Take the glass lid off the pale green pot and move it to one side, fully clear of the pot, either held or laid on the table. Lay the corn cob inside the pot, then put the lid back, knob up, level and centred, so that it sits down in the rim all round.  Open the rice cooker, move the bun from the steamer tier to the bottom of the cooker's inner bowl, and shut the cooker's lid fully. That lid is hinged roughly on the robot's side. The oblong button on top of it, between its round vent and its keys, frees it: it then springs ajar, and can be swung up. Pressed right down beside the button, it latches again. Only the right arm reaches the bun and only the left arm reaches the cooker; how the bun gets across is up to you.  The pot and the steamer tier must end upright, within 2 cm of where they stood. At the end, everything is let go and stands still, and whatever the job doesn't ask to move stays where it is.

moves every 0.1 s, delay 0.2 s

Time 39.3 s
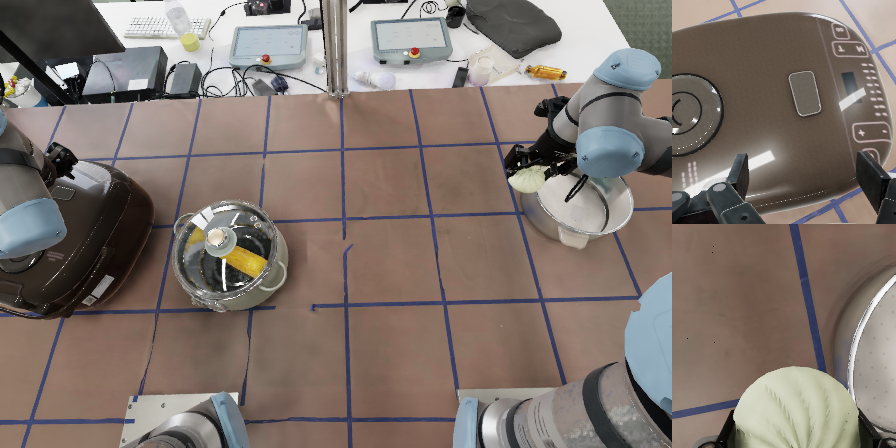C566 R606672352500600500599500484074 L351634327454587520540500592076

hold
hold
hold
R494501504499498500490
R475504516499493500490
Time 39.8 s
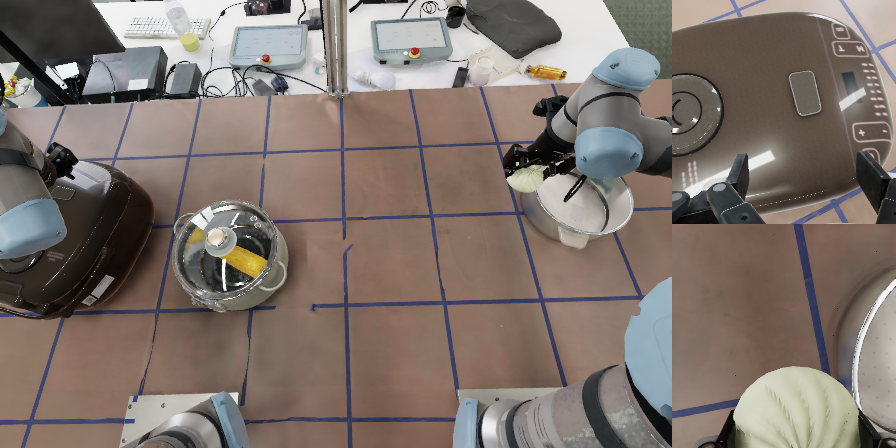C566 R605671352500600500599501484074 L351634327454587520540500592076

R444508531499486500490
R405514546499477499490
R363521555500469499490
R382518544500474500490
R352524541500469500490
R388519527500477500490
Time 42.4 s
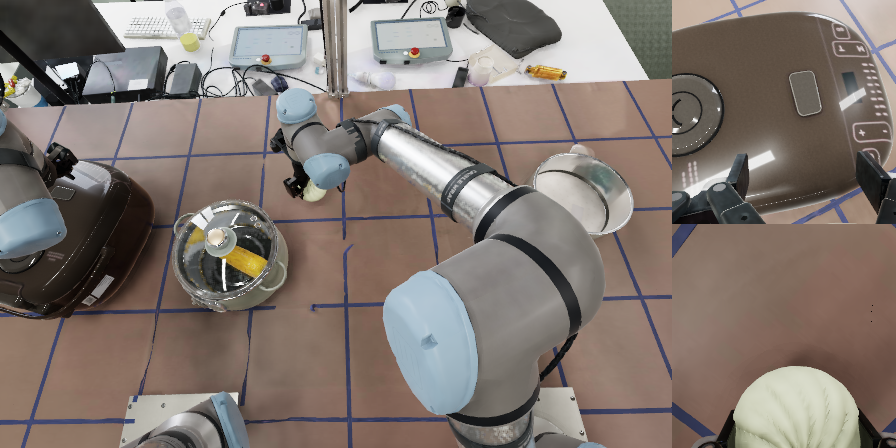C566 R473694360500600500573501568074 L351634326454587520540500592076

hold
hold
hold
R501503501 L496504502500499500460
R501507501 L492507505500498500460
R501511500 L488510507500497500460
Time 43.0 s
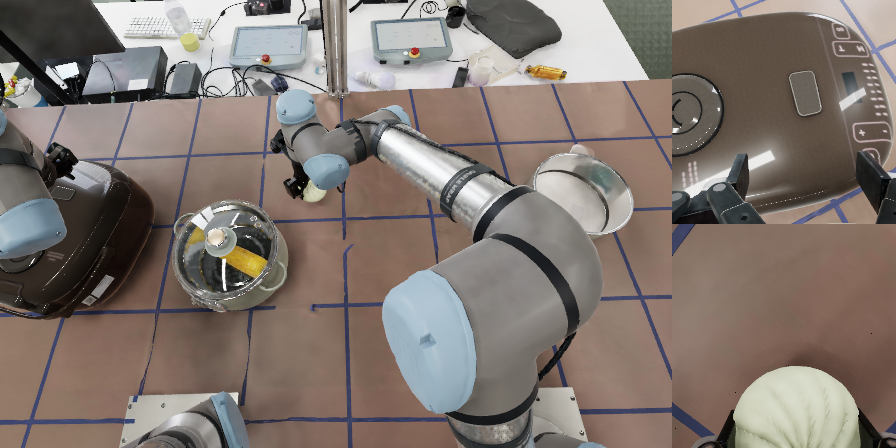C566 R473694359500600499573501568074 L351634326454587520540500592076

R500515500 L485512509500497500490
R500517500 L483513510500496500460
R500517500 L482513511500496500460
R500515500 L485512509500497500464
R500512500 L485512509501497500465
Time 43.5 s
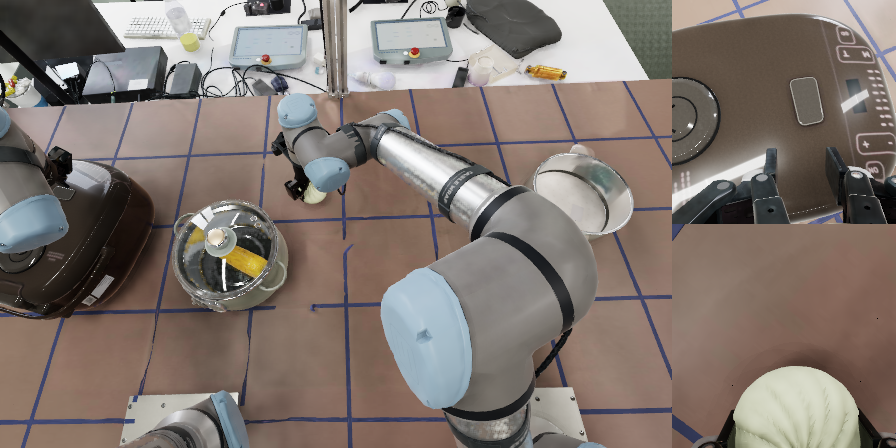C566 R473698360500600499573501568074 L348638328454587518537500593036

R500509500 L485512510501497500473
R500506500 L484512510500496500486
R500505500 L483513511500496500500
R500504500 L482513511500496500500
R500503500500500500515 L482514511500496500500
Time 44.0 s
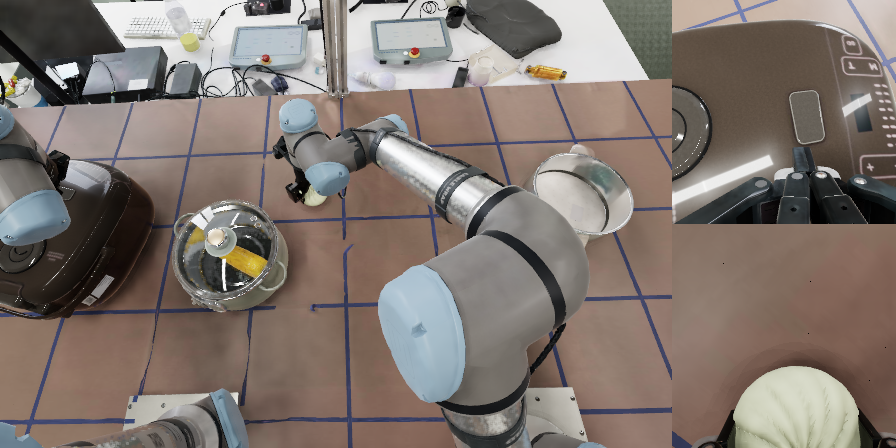C566 R473701360500600499573501568074 L344641331453587517534500594000

R500503500500500500515 L482514511500496500500
R500502499500500500515 L482514511500496500500
R500501499500500500515 L482514511500496500500
R500501500500500500508 L482514511500496500500
R500500500 L482514511500496500500
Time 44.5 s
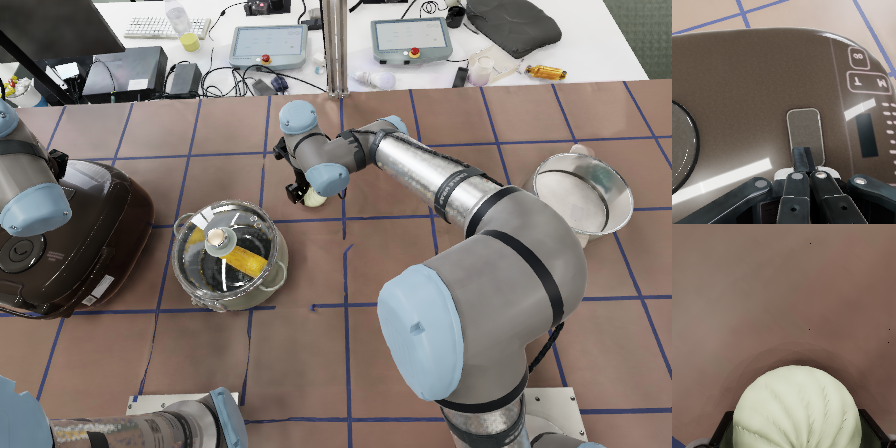C566 R473702360500600499573501568084 L338646335453587515530500595000

L485512509500496500500
L489511507
L493510504
L496509502
L498509501
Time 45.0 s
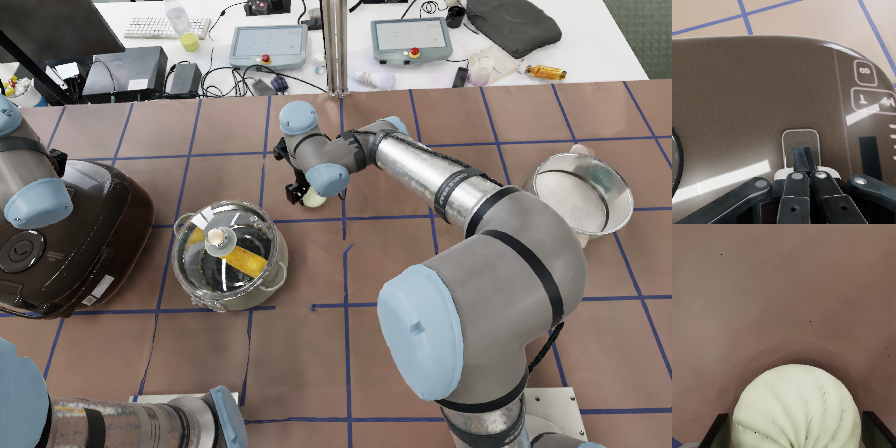C566 R473702360500600499573501568088 L334649337452587513526500596000

L499509500
L499511500
L500509500
L500506500
R500497500 L501498499
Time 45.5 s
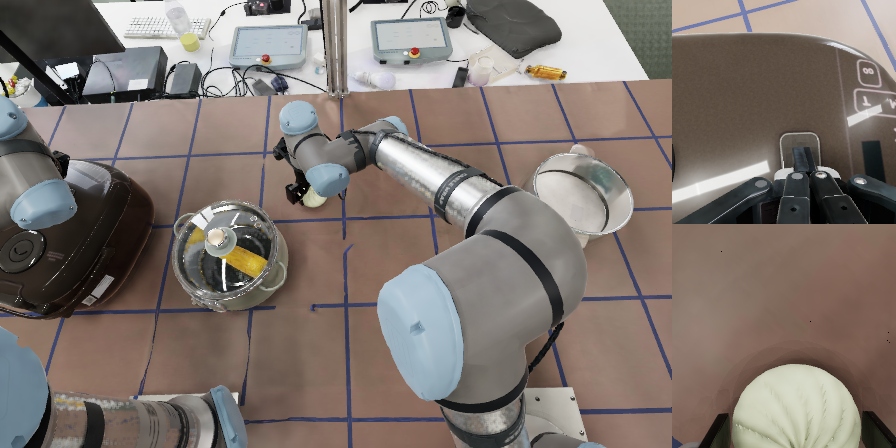C566 R473702360500600499573501568088 L333652338452587513526500597000

R500494500 L503491499
R500490500 L504485498
R500487500 L505479498
R500485500 L505476499
R500485500 L505477499
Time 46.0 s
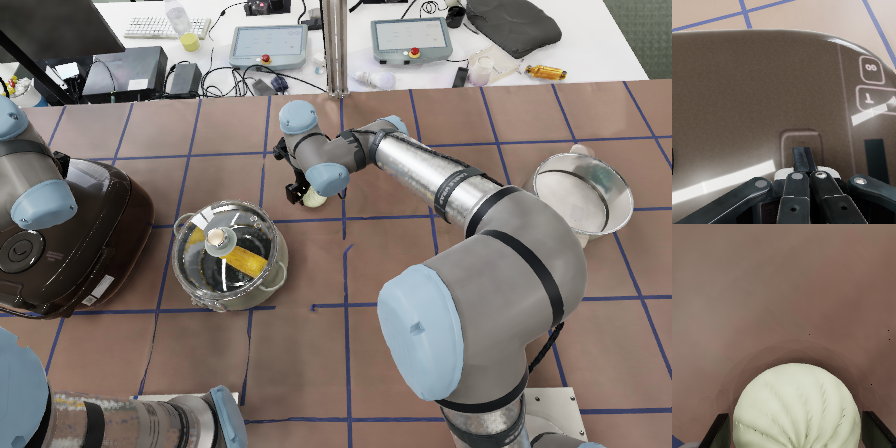C566 R473701359500600499573501568088 L333651338452587512525500597000

R500485500 L507477499
R500485501 L508477498
R500485501 L510477498
R500484501 L511477497
R500484501 L511477497
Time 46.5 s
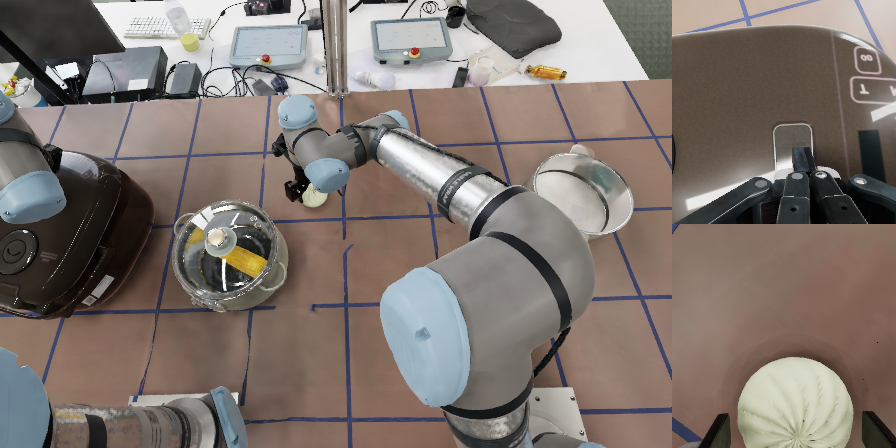C566 R473698359500600499573501568088 L335645337452587512525500597000

R500485500 L511478497
R500485500 L511478497
R500485500 L511478497
R500484500 L512477497
R500484501 L512477497
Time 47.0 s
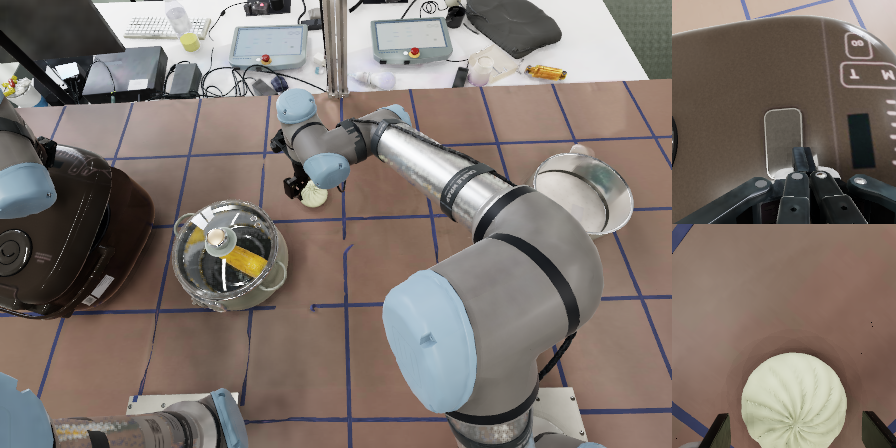C566 R473694359500600499573501568088 L338638336452587512525500597000

R500484501 L512477497
R499485501 L511478497
R500488501 L508483498
R500491500 L506488499
R500494500 L503493499
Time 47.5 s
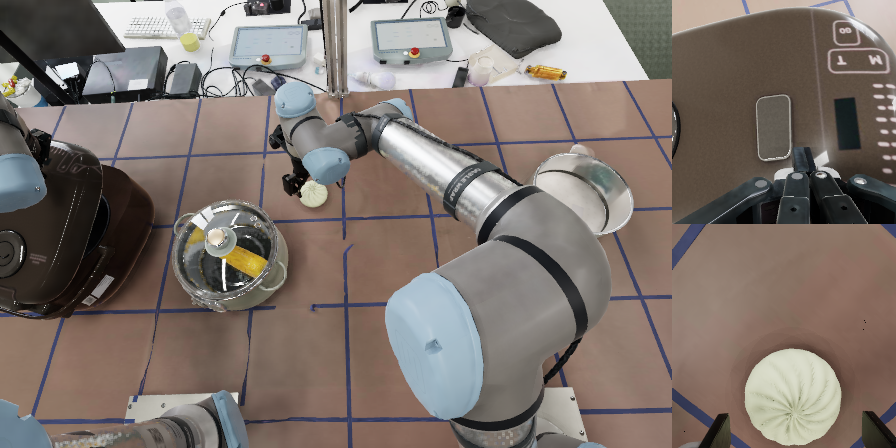C566 R473690360500600499573501568088 L341632336452587512525500597000

R500495500 L502496500
R500496500 L501497500
R500497500 L501498500
R500497500
hold
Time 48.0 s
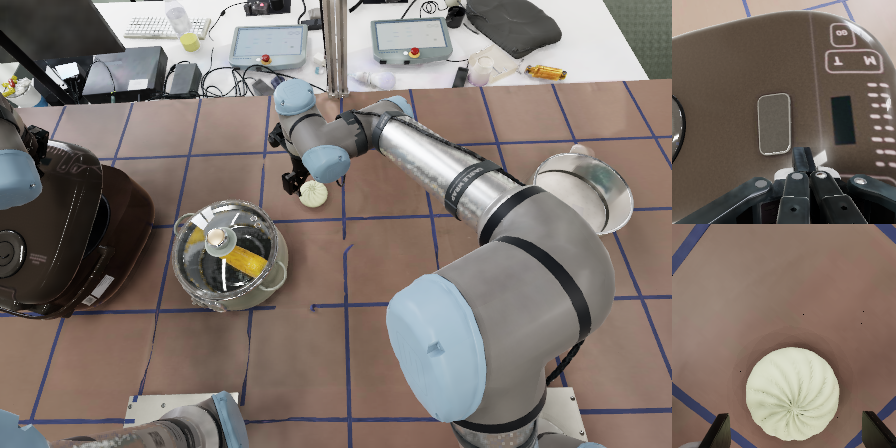C566 R473689360500600499573501568088 L342630335452587512525500597000

hold
hold
hold
hold
hold
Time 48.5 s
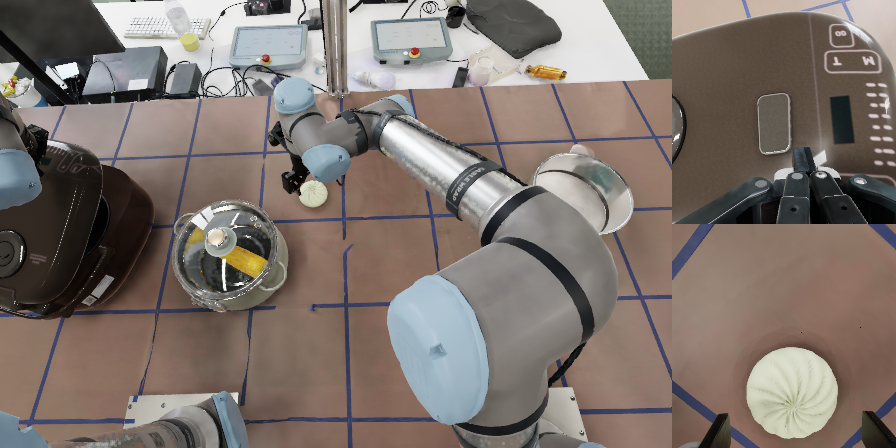C566 R473688360500600499573501568088 L343629335452587512526500597000

R503499499
R512494494
R527487487501501500500
R545478477501502500500
R562472465501503500500
R578468451500504500500
R589468437500504500500
R597471423500504500500
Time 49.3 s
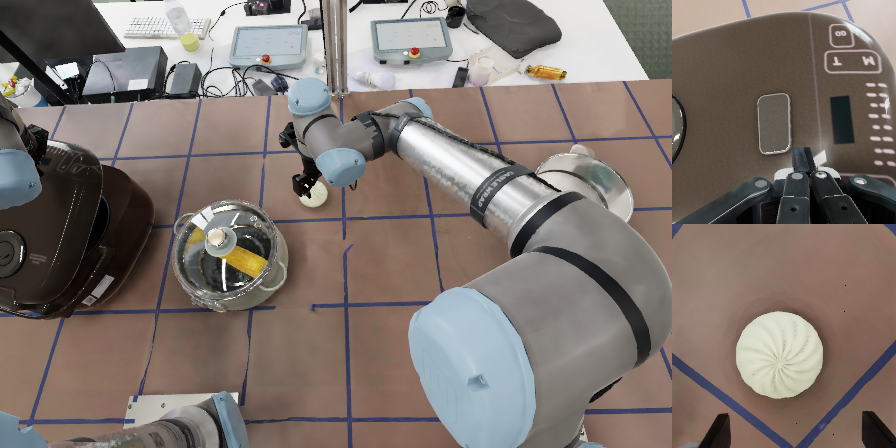C566 R481684356500600500574500568088 L343629335452587512526500597000

R575479437500503500500
R576485427500503500500
R576491419500504500500
R579497407500504500500
R578503400500504500500
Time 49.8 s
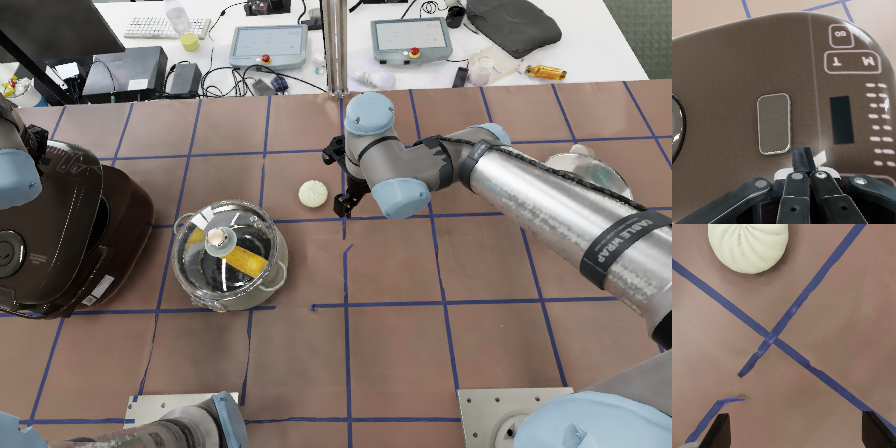C566 R508675334500600500577500564088 L343629335452587513526500597000

R572509400500504500500
R561513407500504500500
R549515421500503500500
R535513441
R522509461
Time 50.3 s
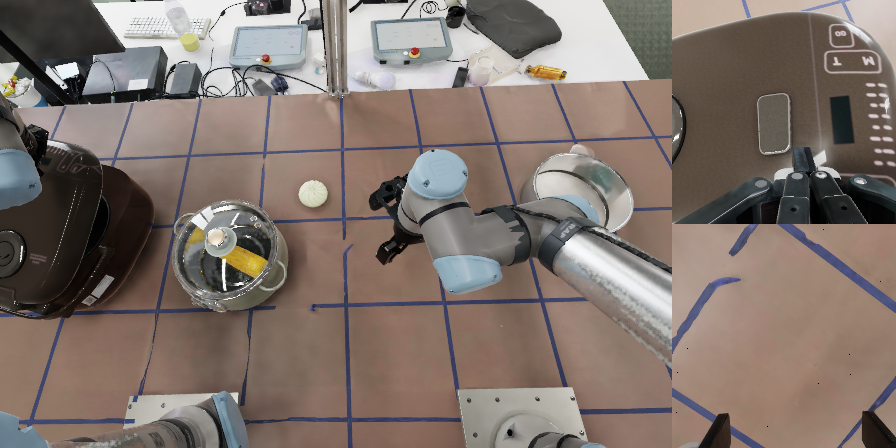C566 R530676306500600500579500561088 L343629335452587512526500597000

R512506478
R506503489
R503502495
R501501498
hold
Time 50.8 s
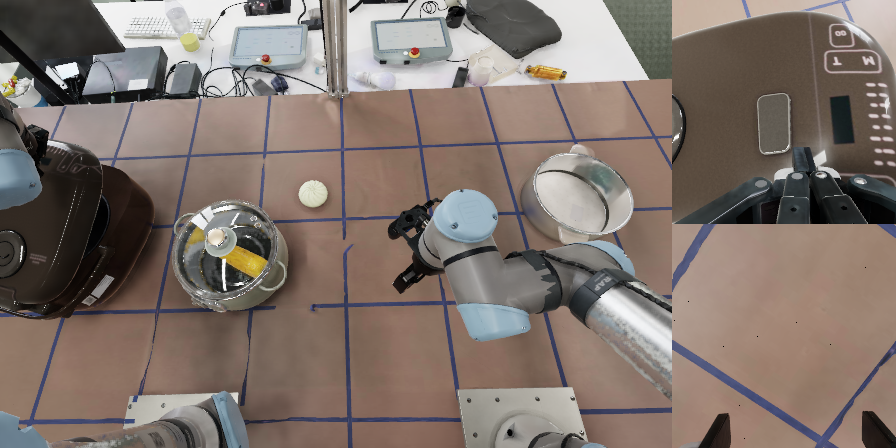C566 R537678294500600500580500560088 L343629335452587512526500597000

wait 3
L512499500501500500500
L542496497504499499500
L582493491508498498500
L618490482512496497500
L602491483510497497500
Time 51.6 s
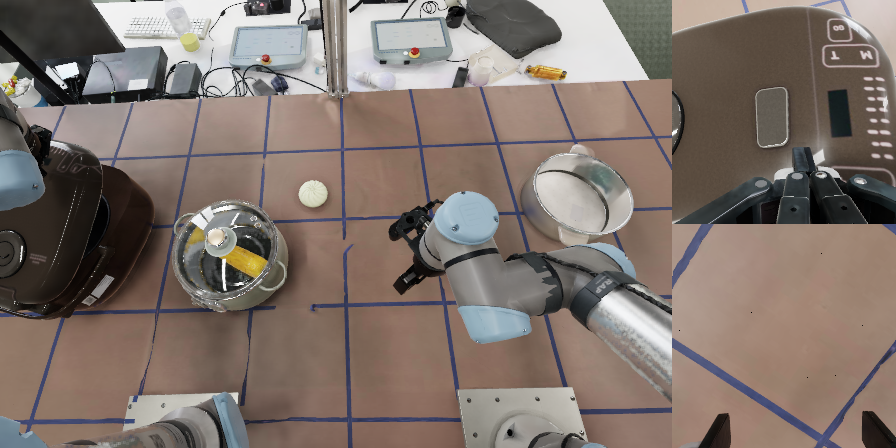C566 R537679294500600500580500560088 L346629335452587513525499597000

L611492474512496497500
L605494468511496496500
L590495469510496497500
L565497475507497497500
L540498483505498498500
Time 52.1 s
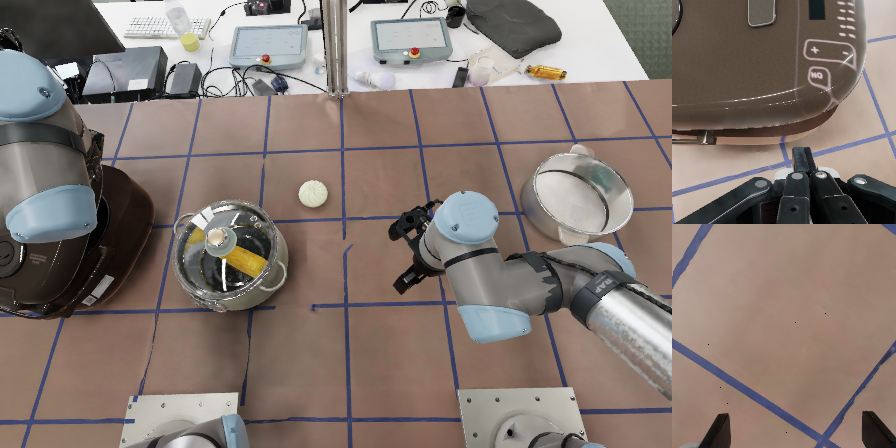C566 R537679294500600500580500560088 L378627329454586521521487597000

L521499491
L510499495
L505499498
L502499499
hold
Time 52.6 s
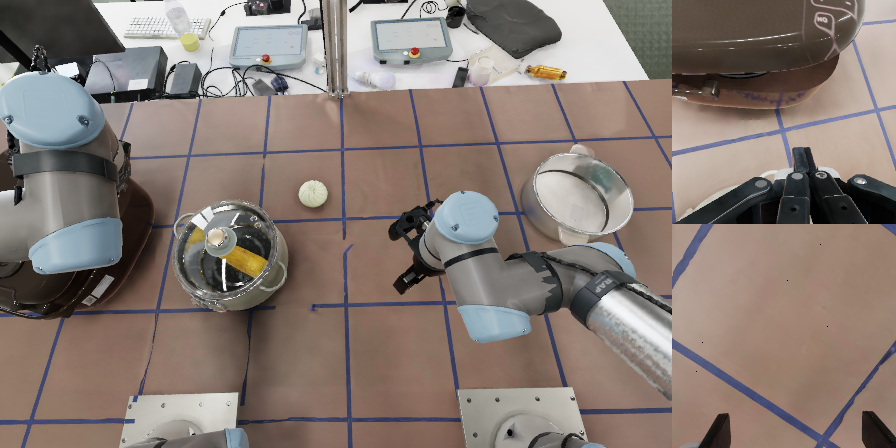C566 R537679294500600500580500560088 L391626324456586525519482596000

hold
L495504502499499502500
L483517508499496506500
L466535515499492512500
L448554519499488519500
L435569518499484525500
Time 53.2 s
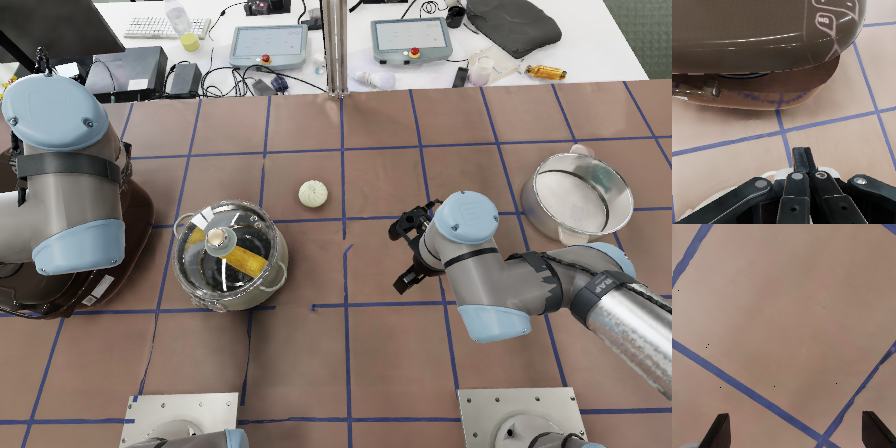C566 R537679294500600500580500560088 L390627325454585524518482597000

L428578511500481530500
L428579501500480532500
L435573491501481531500
L447561484501483528500
L461545483501487522500
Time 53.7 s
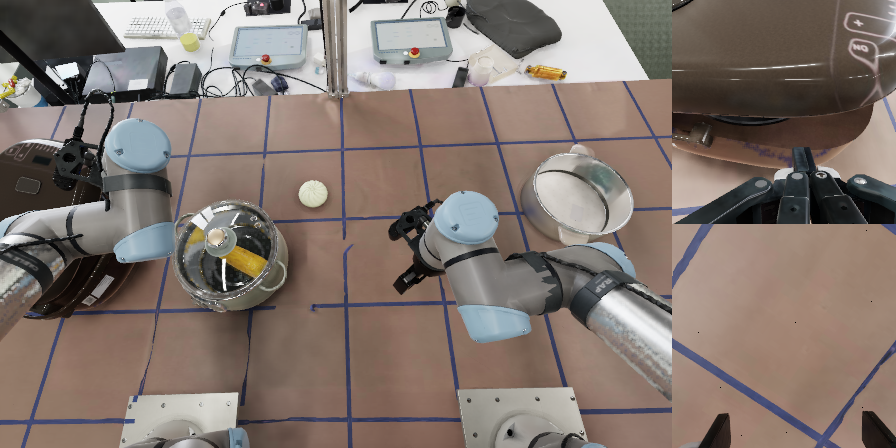C566 R537679294500600500580500560088 L371647329431570514506486599000

L475529486501491515500
L486517491500495509500
L492509495500497504500
L496505497
L498503499
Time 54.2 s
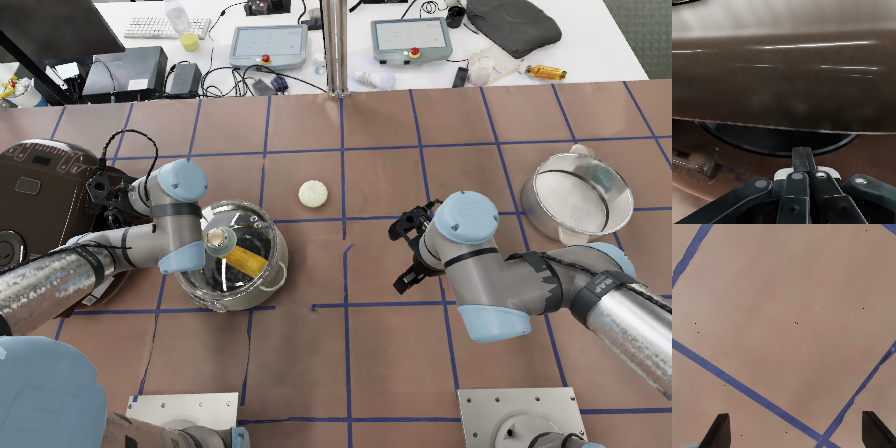C566 R537679294500600500580500560088 L360660326416554505497485599000

L498502499
hold
L497495496499500501500
L494479487497498503500
L489457472494496506500
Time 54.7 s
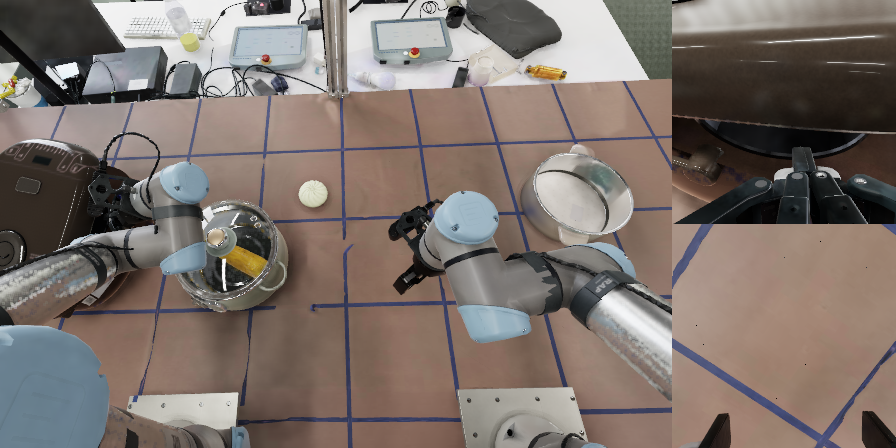C566 R537679294500600500580500560088 L360661325415553504496485599000

L484433455491494509500
L481414439489492512500
L480403428488491514500
L482402424488491514500
L486411429488492513500
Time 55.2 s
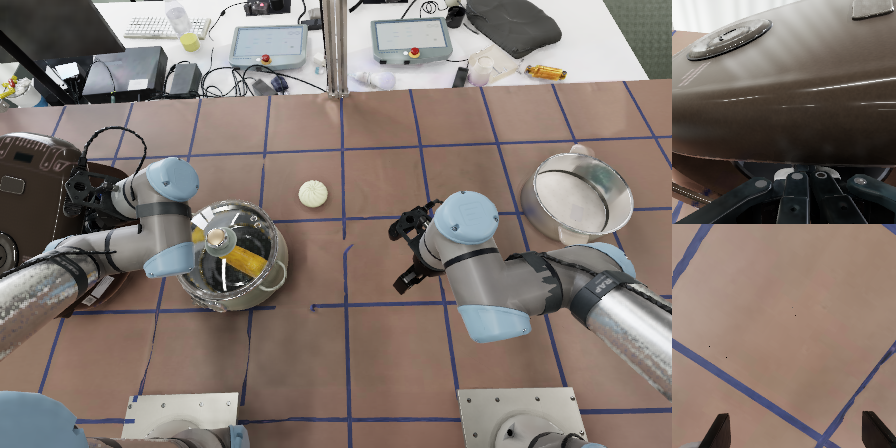C566 R537679294500600500580500560088 L356647315412547497492491599000

L490430442491494510500
L495453461494496507500
L497472476496498504500
L499485487498499502500
L500492494
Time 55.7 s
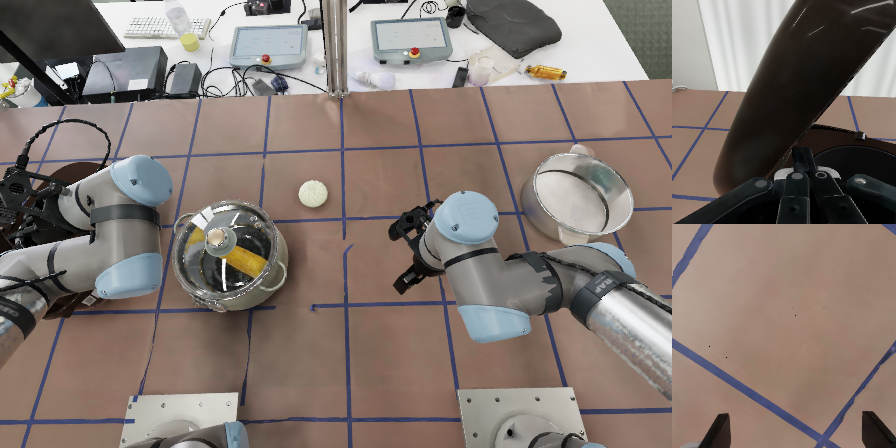C566 R537679294500600500580500560088 L352623297408535486485501599000

L500496497
L500498499
L500498499
hold
hold
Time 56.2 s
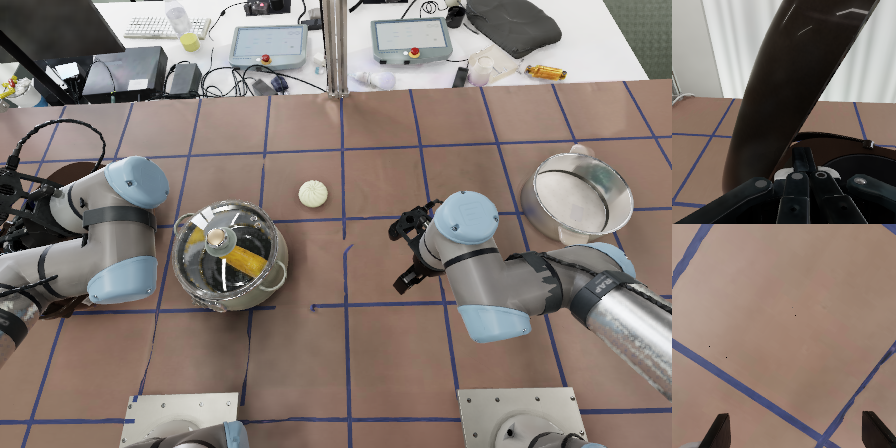C566 R537679294500600500580500560088 L351621294407534485484502599000

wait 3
L502503504500501499500
L507510514501502496500
L515520530502505491500
L528532549503507485500
L542545567503510479500
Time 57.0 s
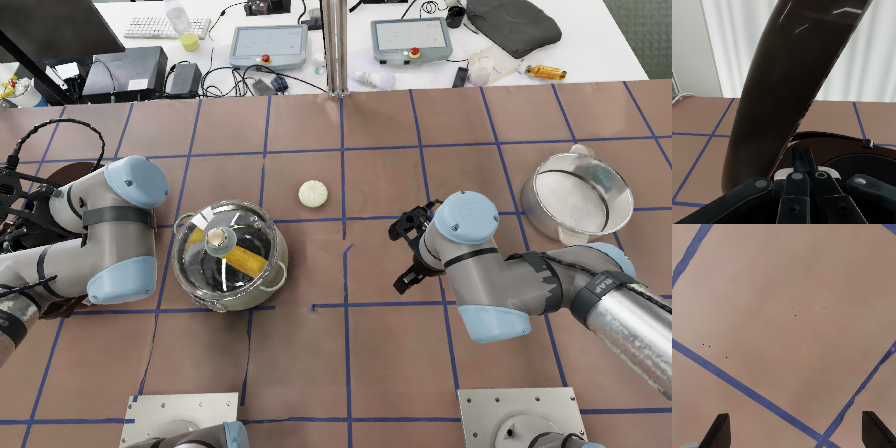C566 R537679294500600500580500560088 L352621294407534485484502599000

L560556583503512473500
L580567594503514467500
L568554575502511473500
L584559579501512470500
L602564581500513467500
